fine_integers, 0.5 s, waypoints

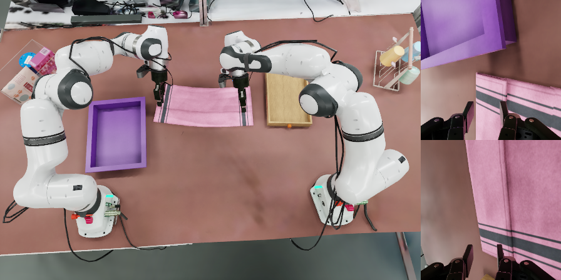R 408 -160 60, -65 -12 -75, 76 -10 -65, 36. L 462 244 61, -64 9 -77, 76 -11 -64, 37. Camera -152 11 1258, 32 0 -95, -5 -100 -1
40845,-16002,6034,-19043,-18010,8302,3602,46223,24358,6056,-19259,-16672,6045,3682

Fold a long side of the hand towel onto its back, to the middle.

45689,-16364,8940,-20153,-18614,7006,3652,51220,23266,9086,-20132,-17578,5145,3601
